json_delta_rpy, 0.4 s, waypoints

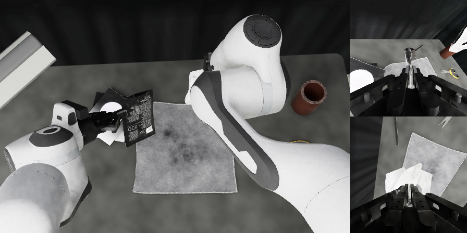R 546 -53 334, 11 20 -97, -94 -29 -17, 5. L 527 190 192, 50 -70 -52, -46 -72 53, 6. Camera 152 49 1268, 32 -1 -95, -4 -100 0

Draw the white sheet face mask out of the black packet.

{"right": {"position": {"x": -36.6, "y": 6.6, "z": 5.6}, "rotation": {"roll": -15.0, "pitch": -11.4, "yaw": -4.3}, "grip": 0.00}, "left": {"position": {"x": -15.3, "y": 77.0, "z": -6.8}, "rotation": {"roll": -6.2, "pitch": 23.6, "yaw": 25.4}, "grip": 0.00}}
